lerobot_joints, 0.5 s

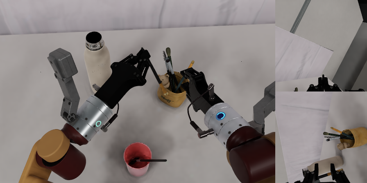R joints 20 15 -26 -112 105 -14 -57, 552 -82 205, 87 25 -42, -40 -11 -91, 26. L joints -22 19 22 -89 -55 10 -19, 586 5 262, 71 -69 17, -68 -59 43, 4. Camera 168 60 782, 53 -5 -85, -9 -100 0
{"right_j1.pos": 20.3, "right_j2.pos": 15.1, "right_j3.pos": -25.7, "right_j4.pos": -112.2, "right_j5.pos": 104.6, "right_j6.pos": -13.8, "right_j7.pos": -56.8, "right_grip.pos": 36, "left_j1.pos": -22.2, "left_j2.pos": 18.6, "left_j3.pos": 22.5, "left_j4.pos": -89.3, "left_j5.pos": -54.8, "left_j6.pos": 10.0, "left_j7.pos": -18.8, "left_grip.pos": 6}

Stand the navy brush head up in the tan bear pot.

{"right_j1.pos": 15.4, "right_j2.pos": 6.0, "right_j3.pos": -22.7, "right_j4.pos": -116.2, "right_j5.pos": 105.5, "right_j6.pos": -26.2, "right_j7.pos": -55.0, "right_grip.pos": 37, "left_j1.pos": -18.3, "left_j2.pos": 8.5, "left_j3.pos": 17.7, "left_j4.pos": -89.7, "left_j5.pos": -65.2, "left_j6.pos": 9.3, "left_j7.pos": -10.5, "left_grip.pos": 0}
